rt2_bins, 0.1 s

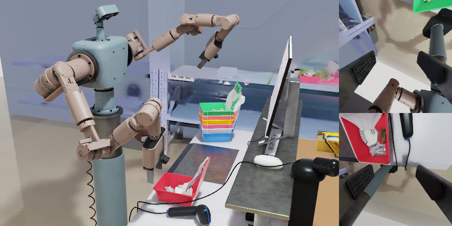R 429 -379 176, -10 21 -97, -1 -98 -21, 81. L 388 436 462, -59 26 -77, 13 -90 -41, 82. Camera 941 -1619 924, -32 88 -34, 94 34 0

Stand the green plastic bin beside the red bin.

0 128 128 128 128 128 128 1 129 131 119 124 129 128 4
